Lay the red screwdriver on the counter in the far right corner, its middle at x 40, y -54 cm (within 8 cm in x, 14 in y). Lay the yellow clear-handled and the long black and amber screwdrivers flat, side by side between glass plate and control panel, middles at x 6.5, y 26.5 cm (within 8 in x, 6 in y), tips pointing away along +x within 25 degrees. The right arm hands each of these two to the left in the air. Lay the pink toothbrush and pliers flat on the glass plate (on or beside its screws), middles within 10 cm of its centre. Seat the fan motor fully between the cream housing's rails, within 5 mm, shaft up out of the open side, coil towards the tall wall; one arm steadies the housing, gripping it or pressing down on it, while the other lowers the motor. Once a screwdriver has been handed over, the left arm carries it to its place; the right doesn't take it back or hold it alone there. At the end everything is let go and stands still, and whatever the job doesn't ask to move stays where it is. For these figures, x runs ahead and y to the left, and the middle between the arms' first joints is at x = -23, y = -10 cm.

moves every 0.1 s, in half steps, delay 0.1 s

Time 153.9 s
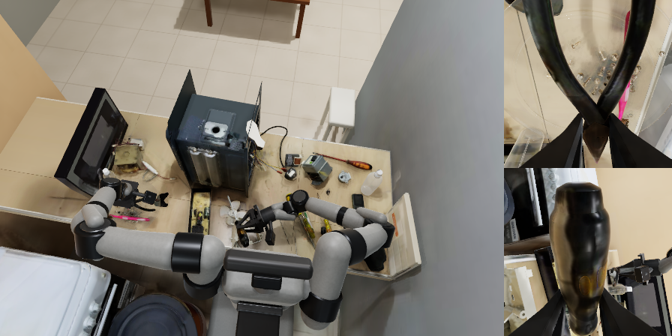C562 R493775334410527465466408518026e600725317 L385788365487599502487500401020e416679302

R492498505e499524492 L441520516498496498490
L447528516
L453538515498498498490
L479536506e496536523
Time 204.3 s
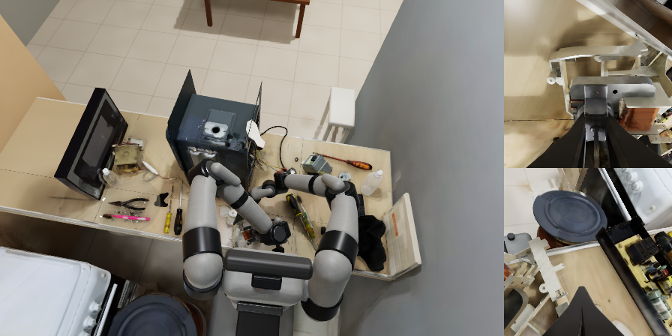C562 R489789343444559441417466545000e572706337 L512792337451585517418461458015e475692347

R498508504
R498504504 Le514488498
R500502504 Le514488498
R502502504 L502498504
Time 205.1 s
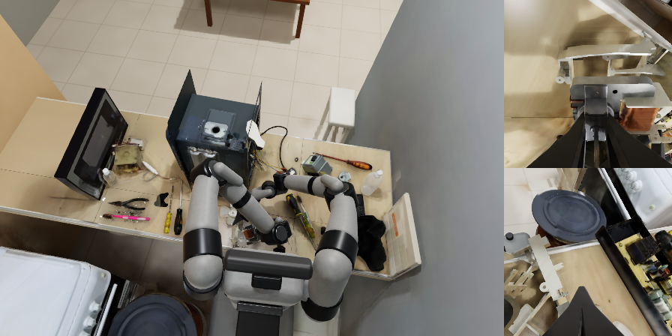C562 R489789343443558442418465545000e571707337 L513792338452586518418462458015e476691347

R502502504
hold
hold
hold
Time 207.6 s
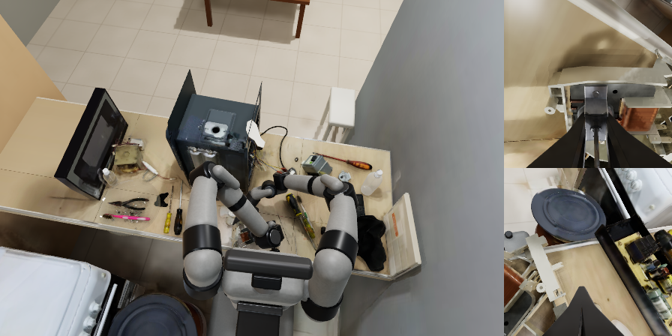C562 R489789343443559442418465545000e571707338 L510800338456587519416467458015e474697348

L498506498
L496506498
L496506498
L496506498
L496506498
L496504498
L496504498
L496504498
L496504496
L494506497
L494508497
L494508497
L494508497
L494508497
L494506497
L494506497
L494506497
L494506497
L494506497
R500502500 L494506497
R500506500 L494506497
R500504498 L494506497
R500504500 L494506497
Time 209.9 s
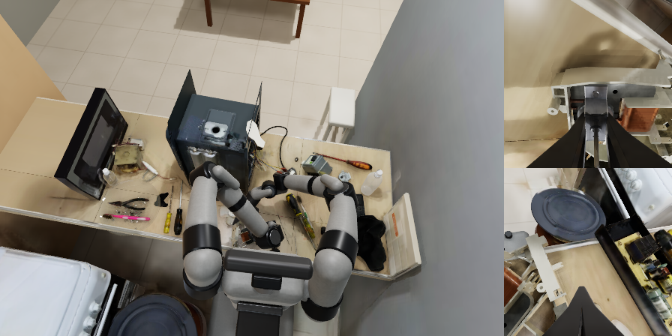C562 R489790343443558442418465545000e571708338 L510800338456588520416467458015e474697348

L494506497
L494506497
L494506497
L494506497
L494506497
L494506497
L494504497
L496502496
L496502496500502500516
L496502496500502500516
L496500496498500500514
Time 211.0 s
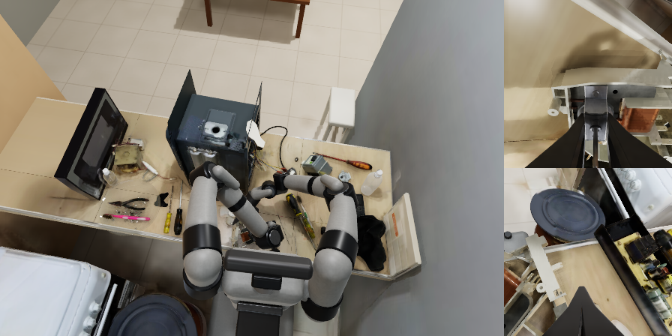C562 R489789343443558442418465545000e571708337 L510801338457588521415468458028e474697348

L498498496
R502504500
R502504500
hold
L502494500
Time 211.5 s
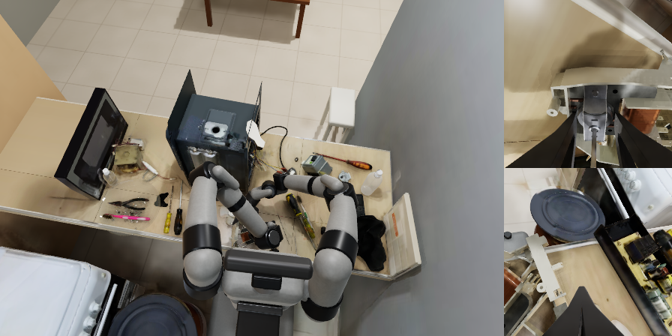C562 R489789343443558442418465545000e571708337 L509801338456588520415468458030e474697348

L506488497
R507488505 L516468496
R513474513 L522450500
R522460518 L526442503
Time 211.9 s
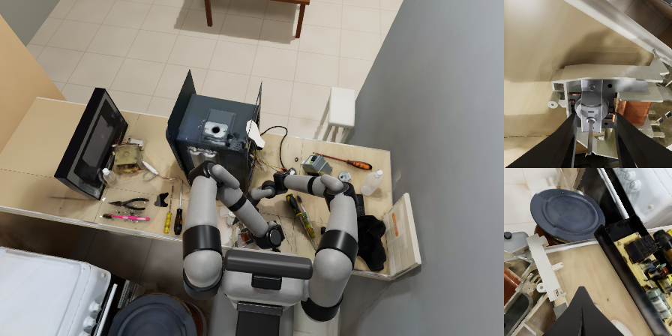C562 R490789344444559442418466545000e572706337 L512796337457588519415468458030e474694347

R521446524 L522442502
R510458515 L514458500
R503478508 L508476501
R496484502 L502488500
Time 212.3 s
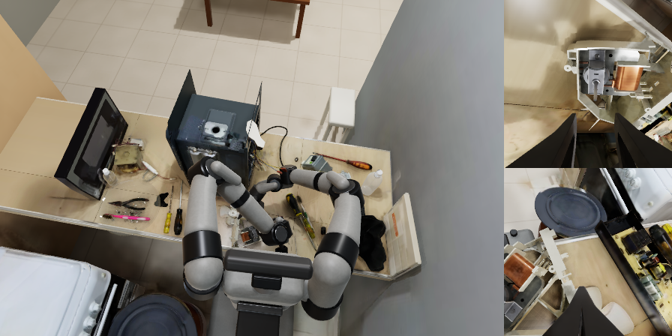C562 R494783347444560443417467546000e574702337 L516787337457588520415468458030e475687346

R494486501 L502488498e511480495
R496486502 L506488499e511478495
R496484502 L510488501
R496484504 L514488498
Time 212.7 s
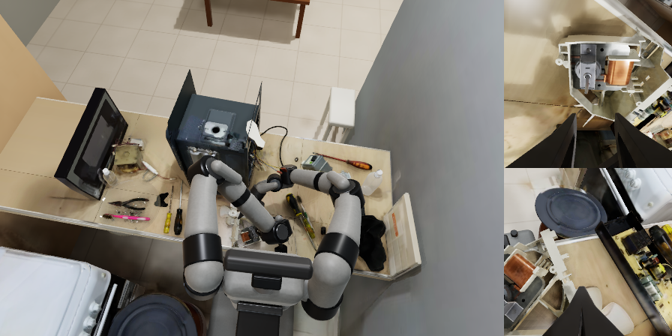C562 R494783347444560442417467546000e574702337 L514786337455587519417466456030e475685346

R494486505 L510490497
R494486503 L508494497
R494488503 L504498496
R494488503 L504498498
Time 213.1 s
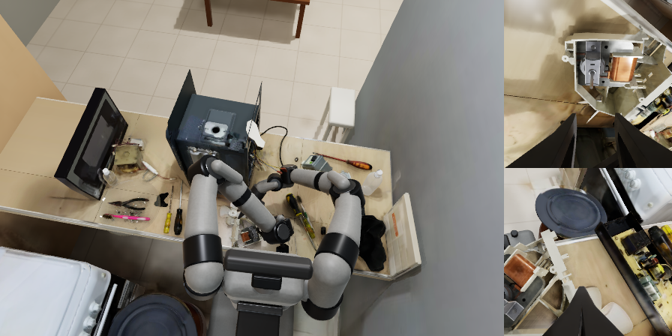C562 R494783347444560442417467545000e574701337 L516784338456588519416467457030e476684345

R494488503 L504498498
R496492502 L504498498
R498496500 L504500498
hold
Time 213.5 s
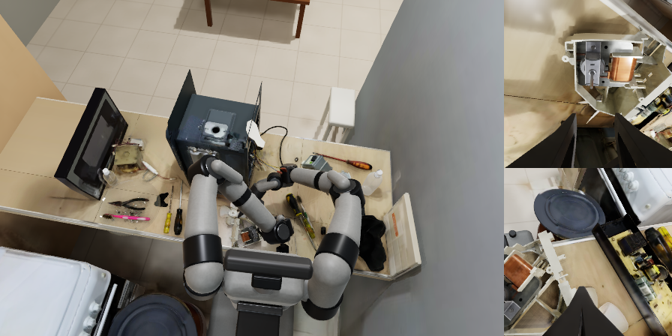C562 R494781347444559442418466545000e574701337 L516784337456588519416467457030e476684345

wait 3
R500498500500498500530
R500500500500498500530
R500500502500500500522
R500502500500500500505
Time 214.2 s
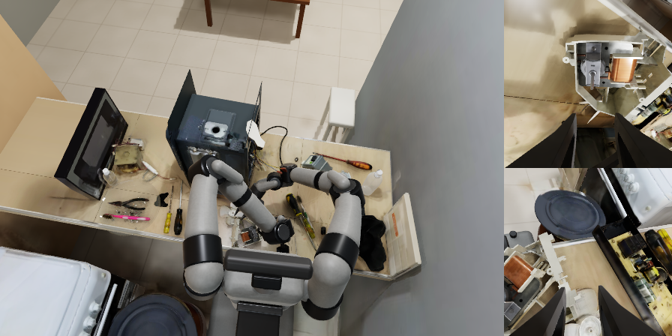C562 R494781347444559442417466544029e574701337 L516784337456588519415467458030e476684345

hold
hold
hold
hold
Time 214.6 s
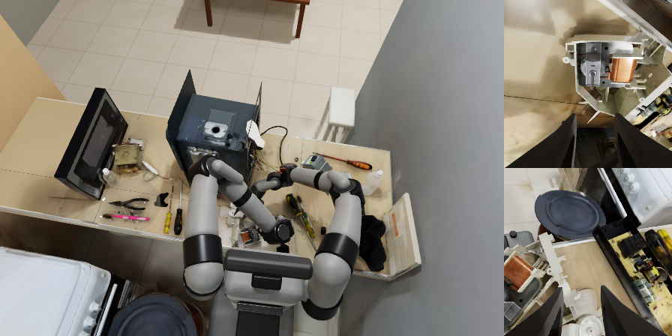C562 R494781347444559442417466544029e574701337 L516784337456588519415467458030e476684345

hold
hold
hold
hold
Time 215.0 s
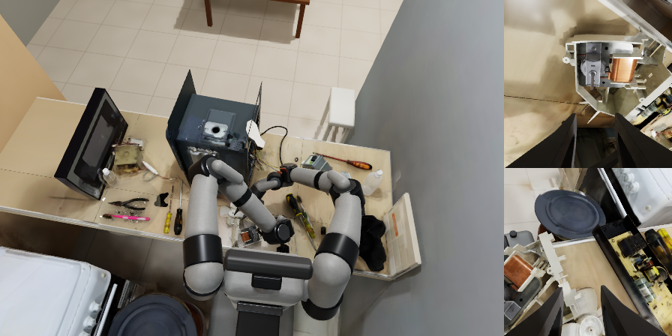C562 R494781347444559442417466544029e574701337 L516784337456588519415467458030e476684345

hold
hold
hold
hold
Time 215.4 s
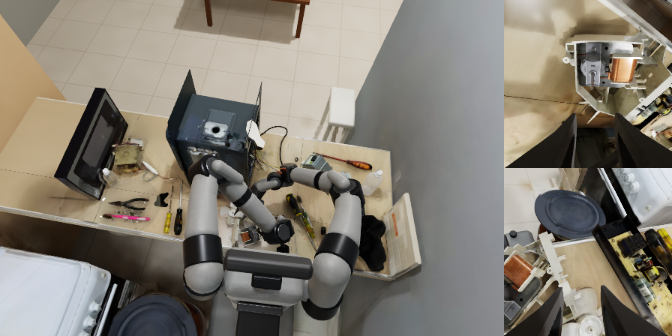C562 R494781347444559442417466544029e574701337 L516784337456588519415467458030e476684345

done
